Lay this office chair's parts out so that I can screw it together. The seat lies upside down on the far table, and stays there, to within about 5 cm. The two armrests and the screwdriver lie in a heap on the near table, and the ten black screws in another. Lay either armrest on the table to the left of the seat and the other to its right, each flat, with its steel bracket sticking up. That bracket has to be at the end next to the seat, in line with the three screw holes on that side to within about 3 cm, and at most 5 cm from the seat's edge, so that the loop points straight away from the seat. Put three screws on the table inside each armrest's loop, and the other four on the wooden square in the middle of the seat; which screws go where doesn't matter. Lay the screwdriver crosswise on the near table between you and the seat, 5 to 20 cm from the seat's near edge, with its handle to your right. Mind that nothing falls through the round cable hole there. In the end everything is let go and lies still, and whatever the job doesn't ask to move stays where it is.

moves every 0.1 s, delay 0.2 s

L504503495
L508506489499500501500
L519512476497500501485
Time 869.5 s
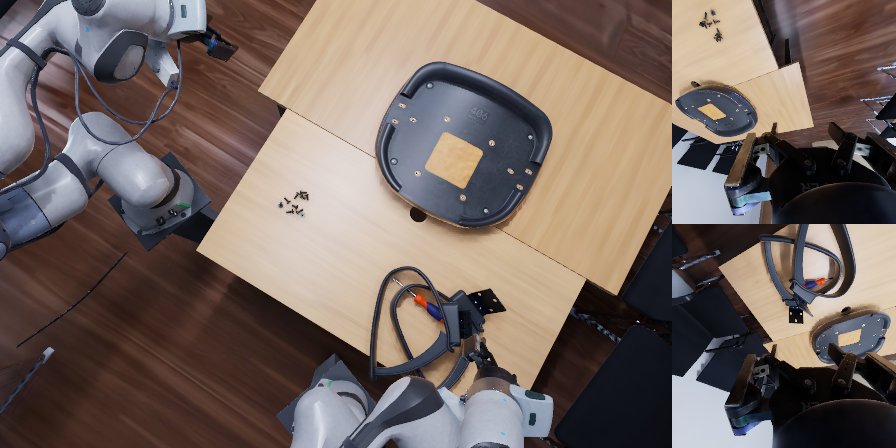C582 R583744223533590529436498577088e462697137 L439739393537587532434501575088e335698284

L529517464495501502485
L541525449493501502471
L549531438491501502484
L554535432490501503474
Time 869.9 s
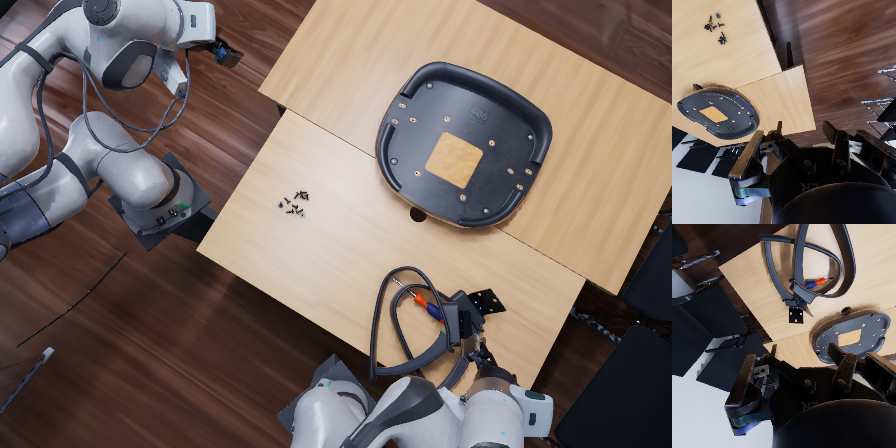C582 R583744223533590529436498577088e462697137 L444742387535589530434501575072e335698285

L556536430490501503488
L558536431490502503484
L559537431489502503494
L560538431489501503494
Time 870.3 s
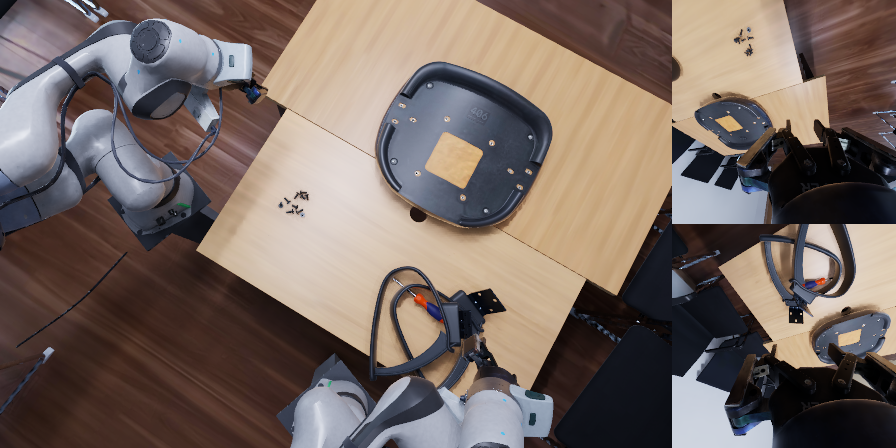C582 R583744223533590529436498577088e462697137 L458752368532592522435505576045e336694289

L561536430488501503500
L563534430488501504500
L564534429488501504500
L565534428488501504500
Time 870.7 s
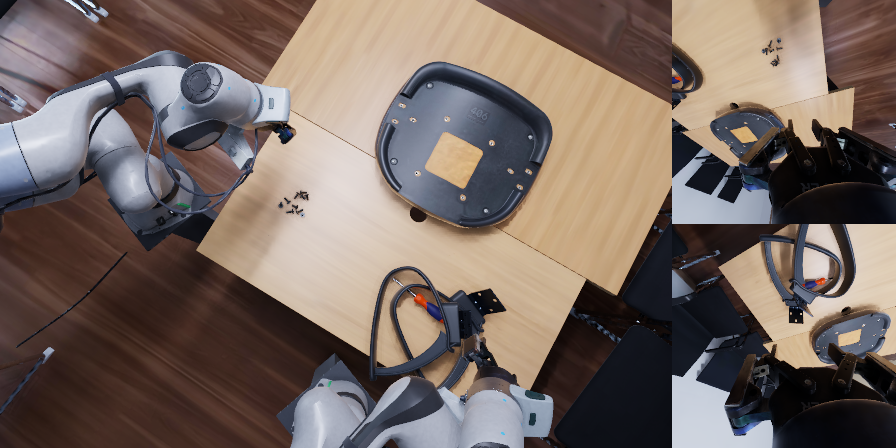C582 R583744223533590529436498577088e462697137 L473764348529595514436509576039e344685296

L565535427487501504500
L565536426487501504500
L565536425486501504500
L565536425486501504500
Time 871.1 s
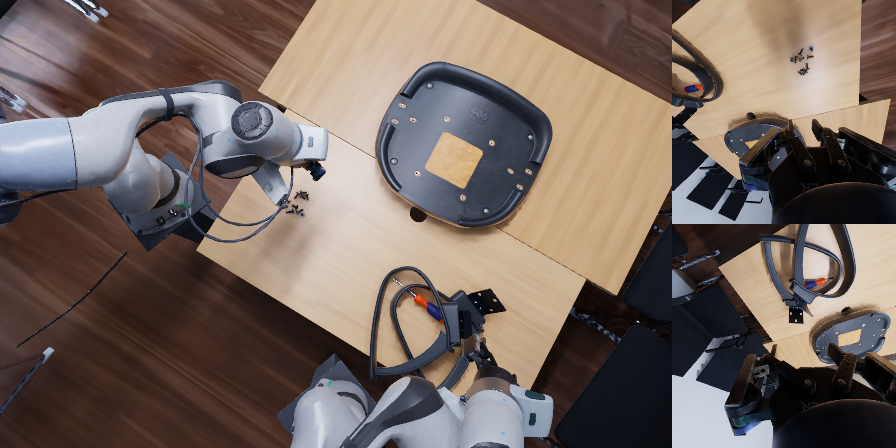C582 R583744223533590529436498577088e462697137 L490775328526597505436513576039e362676304

L565536426487501505500
L565536430488500505500
L567535433489500505500
L567535434488500504500
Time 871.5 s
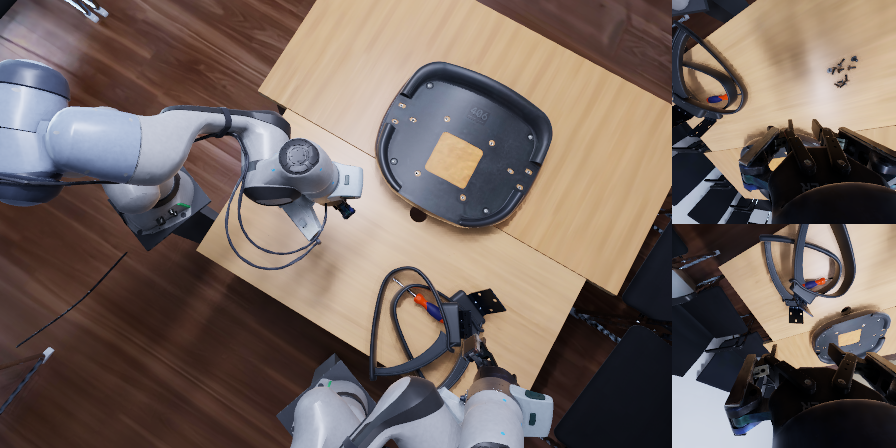C582 R583744223533590529436498577088e462697137 L505786306521597494436519575039e385672314

L567535434488501504500
L561535439489501504500
L555534442490501504500
L544534455494500502500
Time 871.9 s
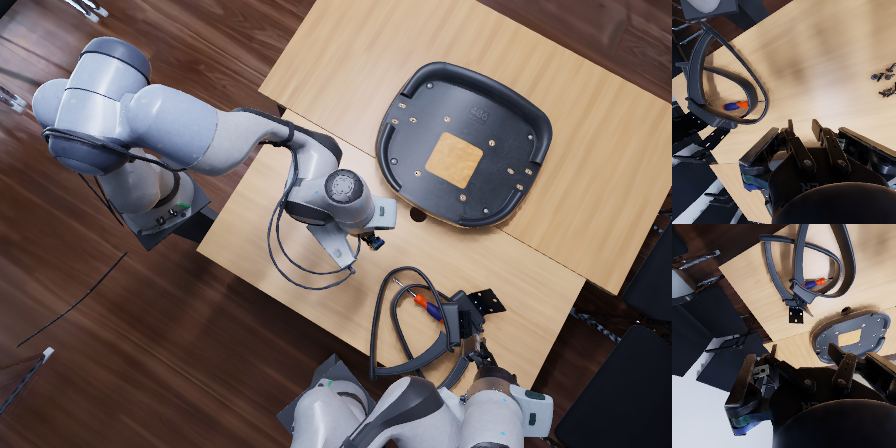C582 R583744223533590529436498577088e462697137 L522796287517597484436523573039e410677326

L534533468496500501500
L524526481
L517519489
L512509496
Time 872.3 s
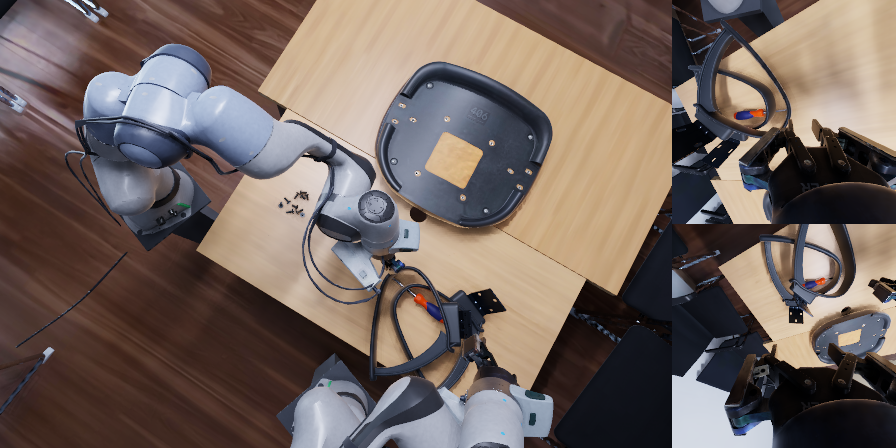C582 R583744223533590529436498577088e462697137 L532807273513596476435526572039e429687331

L509502499
L508497500
L507496500
L506497500
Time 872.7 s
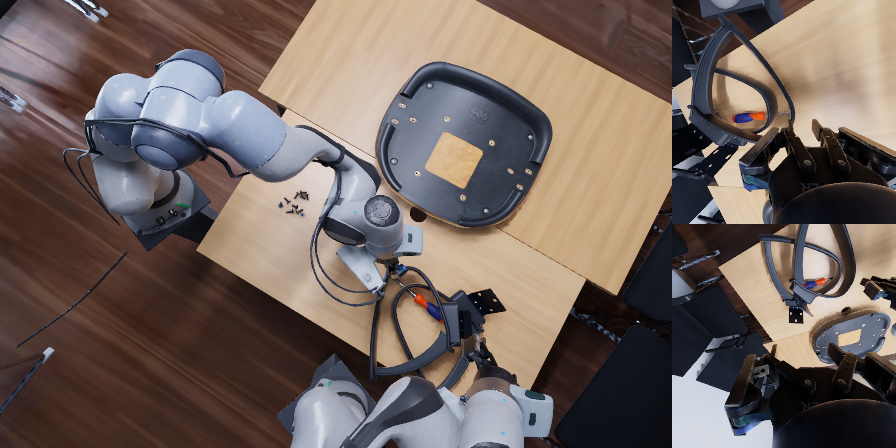C582 R583744223533590529436498577088e462697137 L534811272512596475435527571039e433691331

L505497500
L505498500
L505498500
L505498500
L505498500
L505498500
L505498499
L504498499
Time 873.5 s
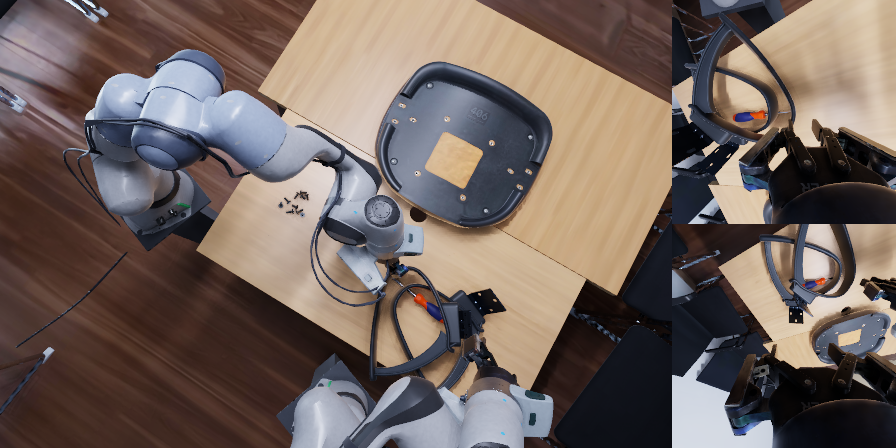C582 R583744223533590529436498577088e462697137 L535811272513596476435527571039e433691331

L502499500
hold
hold
hold
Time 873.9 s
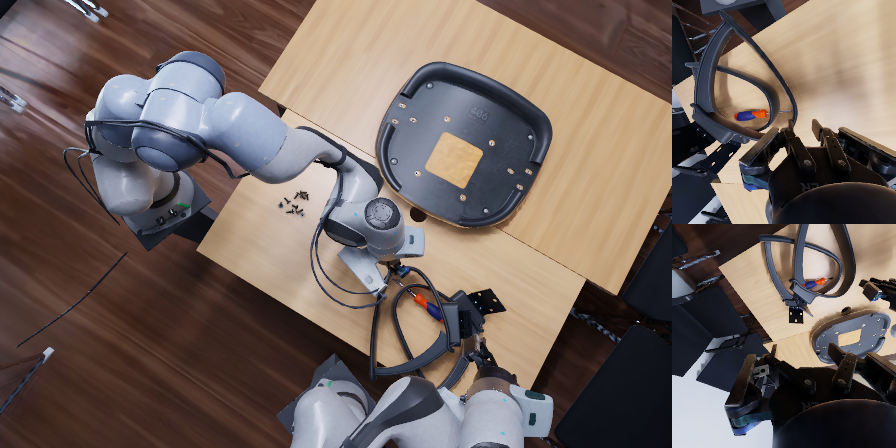C582 R583744223533590529436498577088e462697137 L536810272514596476435527572039e434691330

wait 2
L502507497
L504514495500501498500
L507528490
L508539486499501498500
L508546485
L510548484
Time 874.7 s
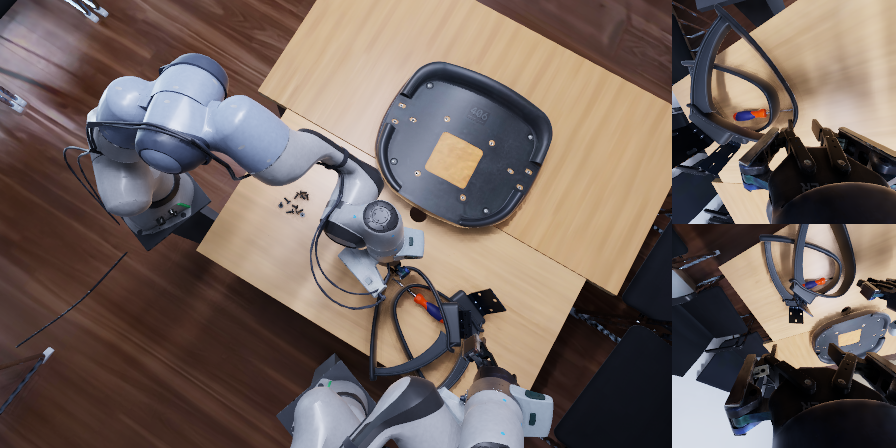C582 R583744223533590529436498577088e462697137 L537814271516596477436527572039e435693329

L510539488
L510529491
L508516495499500500462
L506506497499500500462
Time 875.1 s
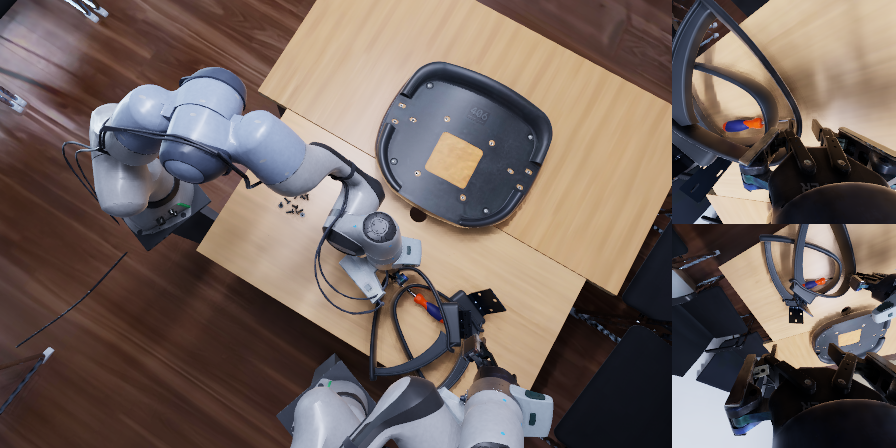C582 R583744223533590529436498577088e462697137 L538827267516596477437528572039e442699327

L504501499499500500464
L502500500500500500480
L501500500500500500483
L500500500500500500483
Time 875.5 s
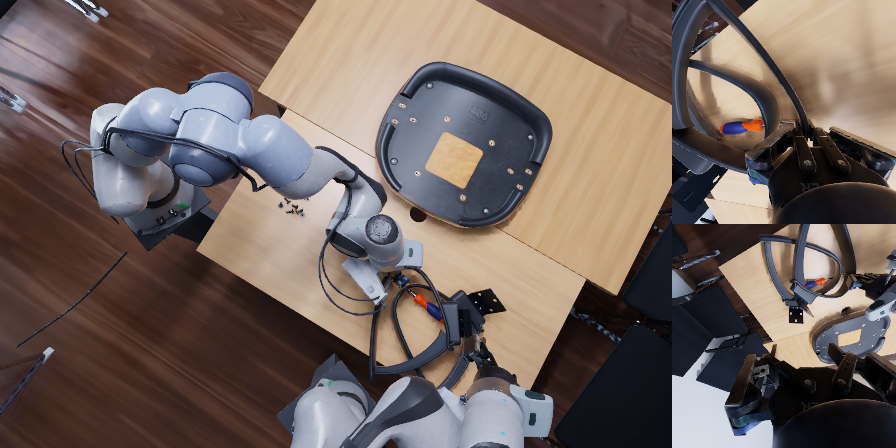C582 R583744223533590529436498577088e462697137 L540830266516596476437529572017e444702326

L500493500500500500483
L500486500
L500470500
L500455500
L499439500
L499428499
L499426499
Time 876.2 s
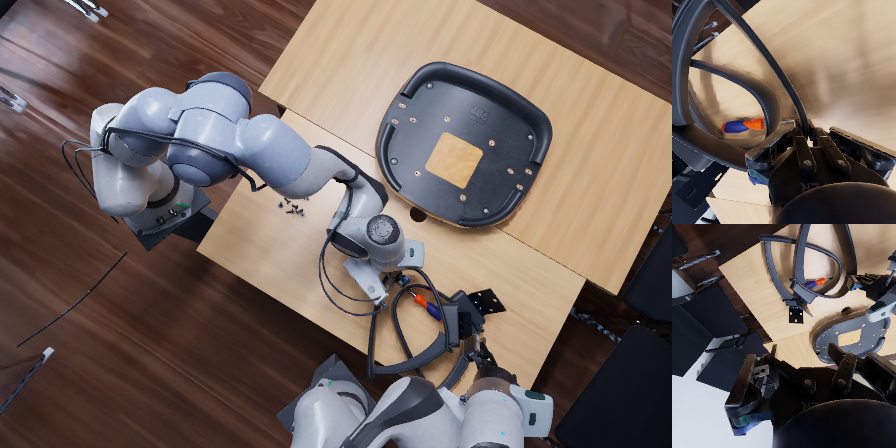C582 R583744223533590529436498577088e462697137 L540827266516596477437528573017e443701326

L497430499497499500490
L496444499497499501490
L495456498496500501490
L495470497496500501490
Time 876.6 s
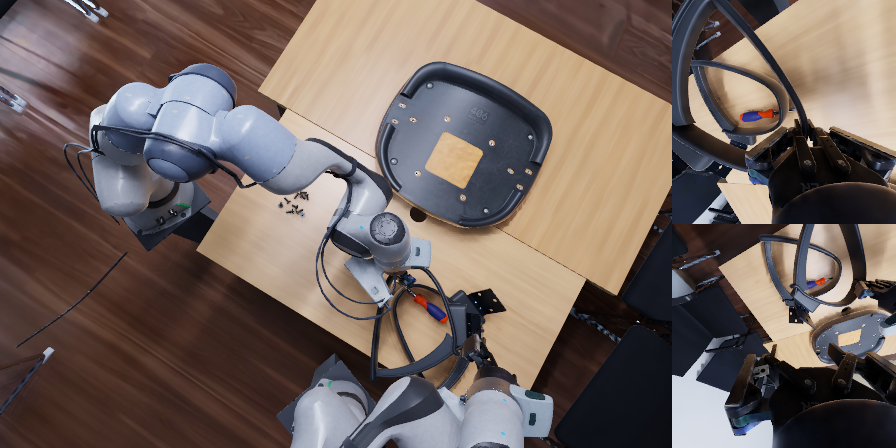C582 R583744223533590529436498577088e462697137 L541811267517596479437527573017e437694326

L496478496495500501490
L496482496495501501490
L497483496495501501490
L497482496495501500490
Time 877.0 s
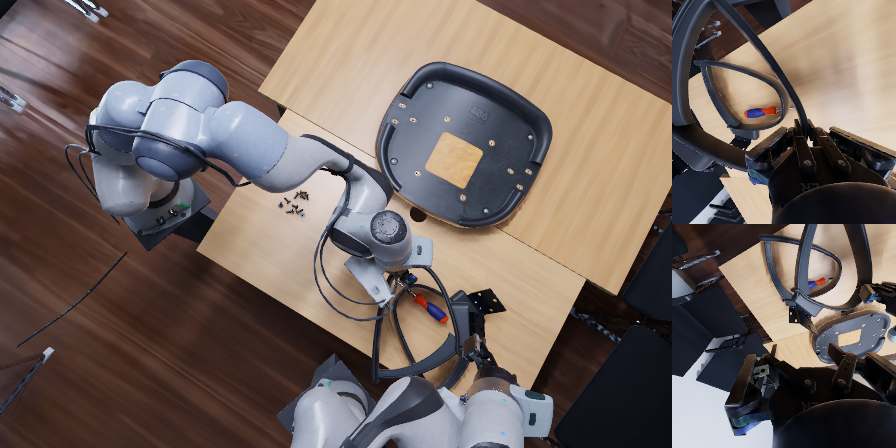C582 R583744223533590529436498577088e462697137 L540806267517597480436526573017e434692326

L497482495495501500490
L497482495495501500490
L497482495495501500490
L497482495495501500490
L497482495495501500490
L497484497496500500490
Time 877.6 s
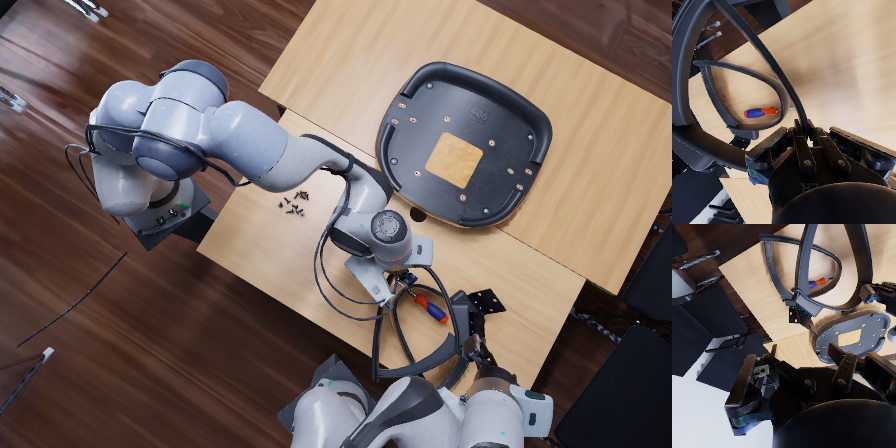C582 R583744223533590529436498577088e462697137 L540806267516596479437526573017e434691326

L497488499
L496493500
L495498500
L495500499
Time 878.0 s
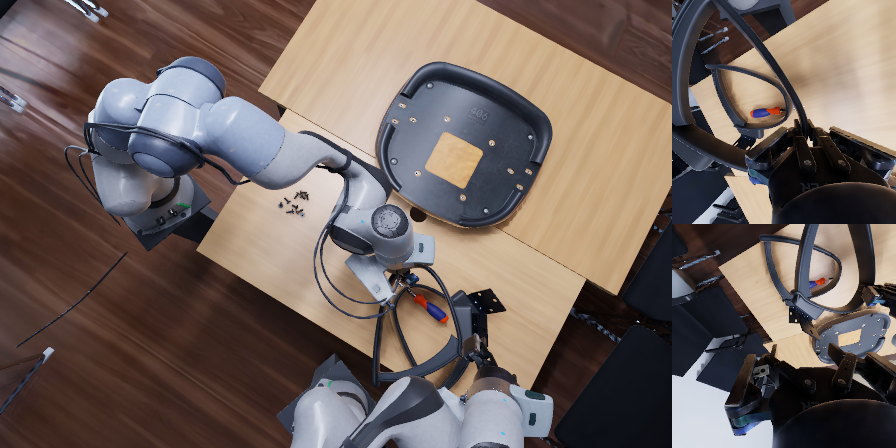C582 R583744223533590529436498577088e462697137 L541802266517596476437529572017e433690327

L496500500
L496499500
L497499500
L497499500
L497499500
L497499500
L497499500
L497499500
L497499500
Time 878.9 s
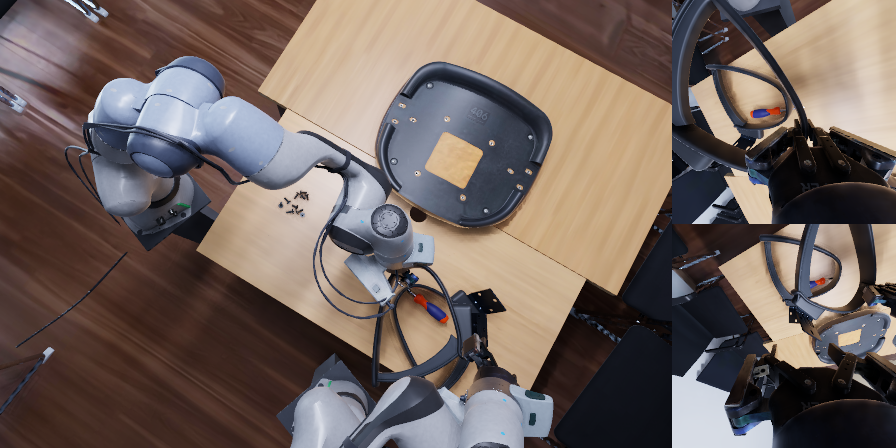C582 R583744223533590529436498577088e462697137 L540802266517596476437529572017e433690327

L498499501
hold
hold
hold
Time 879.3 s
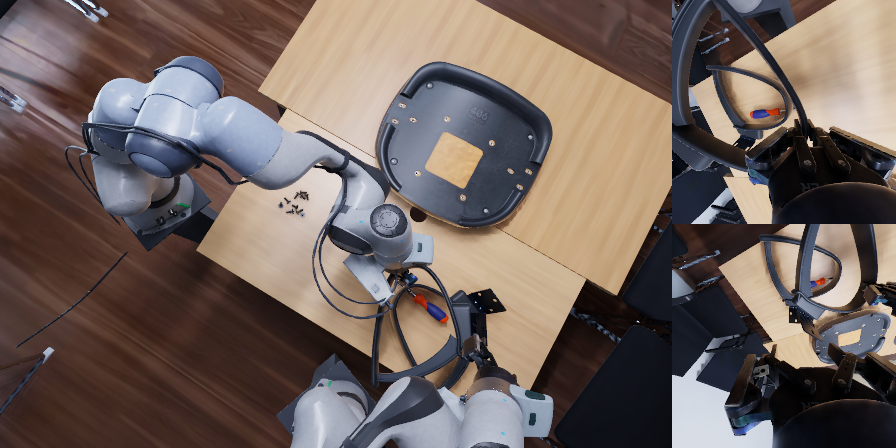C582 R583744223533590529436498577088e462697137 L540802266516596475437529572017e432690327

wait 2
L499501507501501500490
L498501515
L494501532501503502490
L491501547502504503490
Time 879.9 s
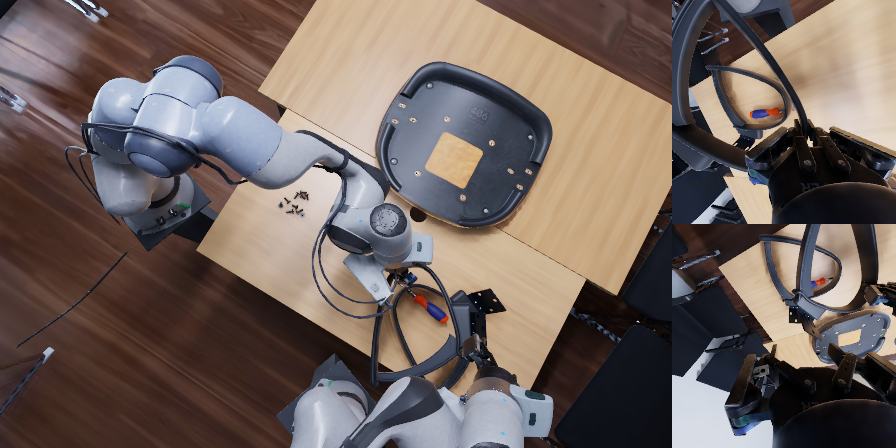C582 R583744223533590529436498577088e462697137 L539802267516596476437529572017e432689328

L487500566503505504490
L484500579503505504490
R496506504498499502492 L480500587503506504490
R492513508496498503492 L478500590503507504490
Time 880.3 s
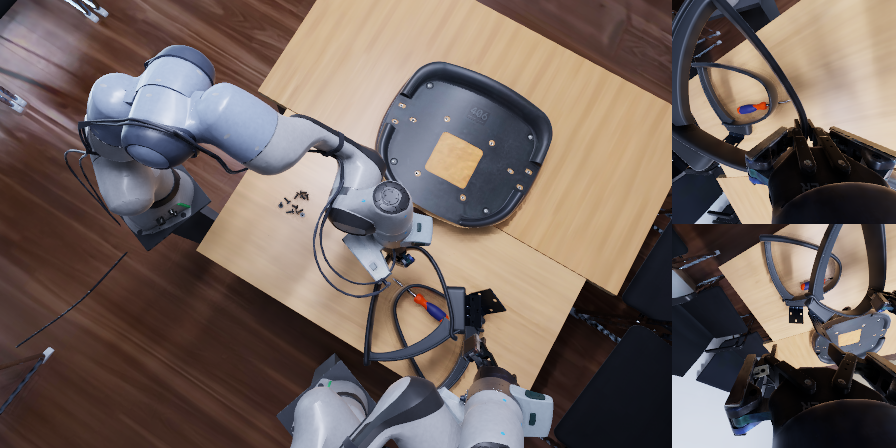C582 R583744223533590529436498577088e462697137 L537802281512597477439526575017e429688332

R483528517492496507472 L477499589503507505490
R475541527488495510479 L478499587503507505490
R466557539484493515470 L479498586503507505490
R459568547481492519487 L480499586503508506490
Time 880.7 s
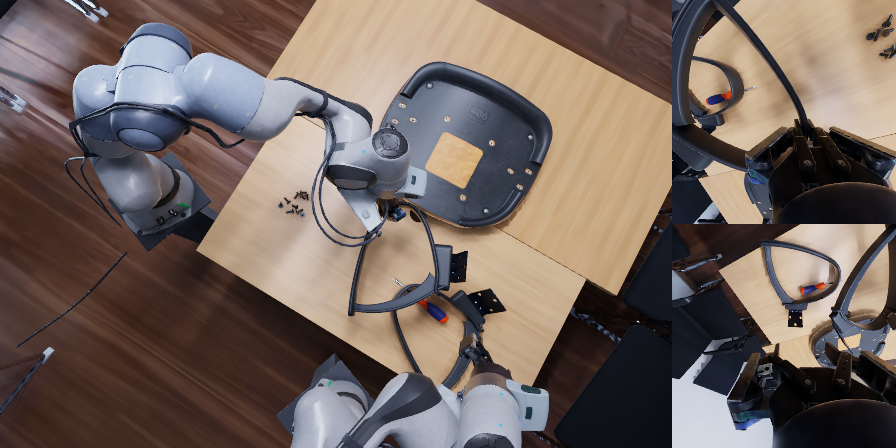C582 R580748225530592526435500576071e463695138 L531803310506598479444521580017e423684338

R455575553479491522490 L481499587502508506490
R454578555478491523500 L482499588502508506490
R455578555478491524500 L484498589502507506490
R457576557478491525500 L486498591502507506490
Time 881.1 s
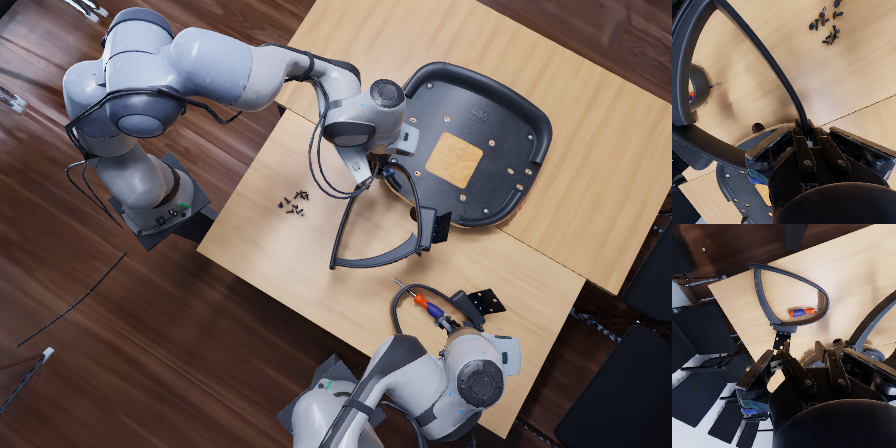C582 R568768235514598511427503569050e474685145 L524803337499598482449515585017e419683344

R462570554481493523500 L487499592503508507490
R465566551482494522500 L487501594503509507490
R473558539487496517500 L488506596503509508490
R479551528491498512500 L489510598503509508490
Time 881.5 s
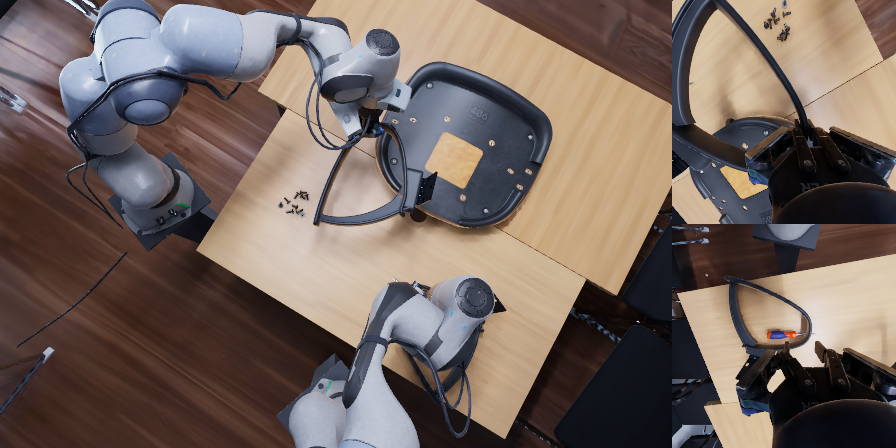C582 R554790248492599490420500560049e495673166 L517801364494598483454513588017e417684349

R486537517495500507500 L490516599503509509490
R489525510498501504500 L490519600503509510490
R492511507 L489522600502509510490
R494502507 L488525601502509510490
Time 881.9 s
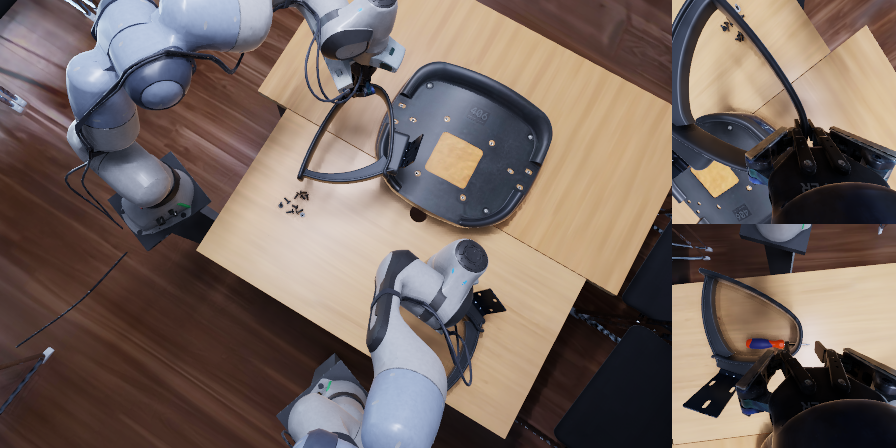C582 R549806254481596479418496557049e510671185 L512800391488598486461509592017e418687357

R495498507 L488527599502508510490
R495498507 L487528598502508510490
R495498507 L488535585502507510490
R495498507 L490541574503506510490
